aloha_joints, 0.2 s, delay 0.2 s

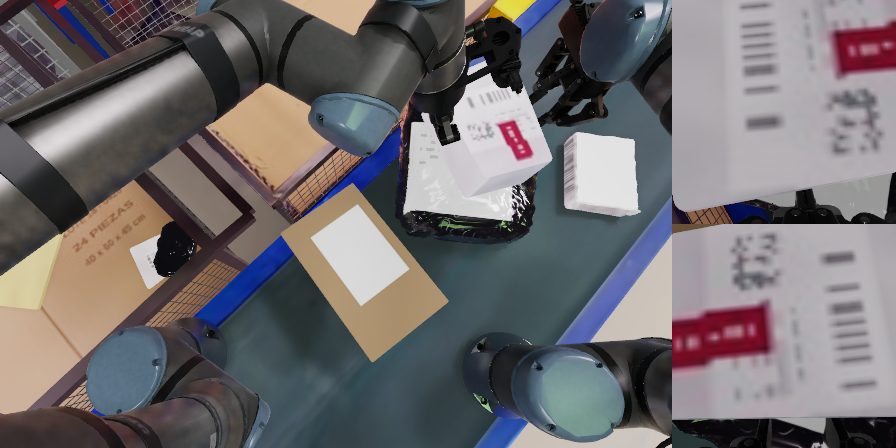R joints -84 -85 -111 -76 109 -98, 429 -301 630, -8 32 -94, 97 23 0, 39. L joints -120 -96 -105 -56 76 44, 395 -149 629, 8 -32 -95, -97 -24 0, 0. Camera 75 -1 1147, 27 4 -96, 5 -100 -2
[-2.097, -1.670, -1.825, -0.981, 1.333, 0.770, 0.00, -1.463, -1.482, -1.944, -1.334, 1.909, -1.705, 0.45]

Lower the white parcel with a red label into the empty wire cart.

[-2.086, -1.671, -1.812, -0.987, 1.318, 0.785, 0.00, -1.450, -1.487, -1.929, -1.338, 1.916, -1.695, 0.45]
